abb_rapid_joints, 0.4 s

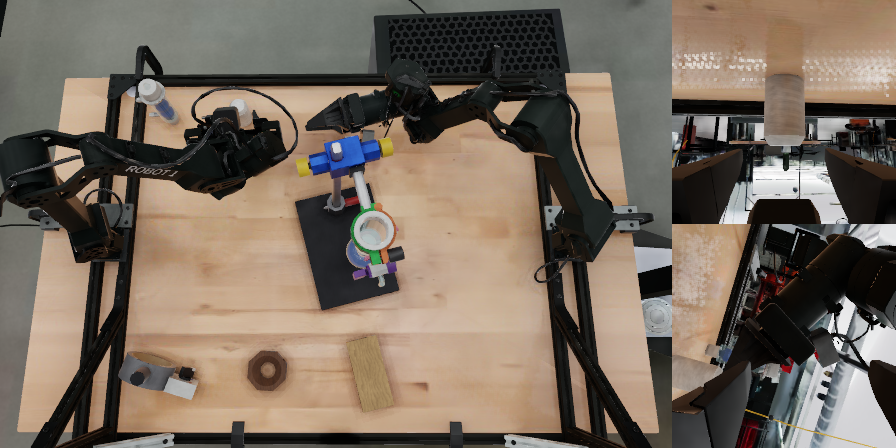R joints -37 137 69 72 -54 -107, 213 46 124, -28 96 1, -32 -10 94, 62. L joints 22 104 44 -3 -57 -58, 252 201 74, 86 8 -50, -9 100 0, 62. Camera -160 -3 949, 21 1 -98, 0 -100 -1
T_ROB_R: MoveAbsJ [-36.7,136.8,68.5,71.8,-53.8,-106.7], vmax, fine, tool0;
T_ROB_R: g_MoveTo 62.2;
T_ROB_L: MoveAbsJ [22.1,103.6,44.3,-3.0,-56.7,-58.0], vmax, fine, tool0;
T_ROB_L: g_MoveTo 61.7;

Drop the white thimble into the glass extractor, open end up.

T_ROB_R: g_MoveTo 62.6;
T_ROB_L: MoveAbsJ [23.5,105.6,43.8,1.4,-56.0,-55.5], vmax, fine, tool0;
T_ROB_L: g_MoveTo 62.2;
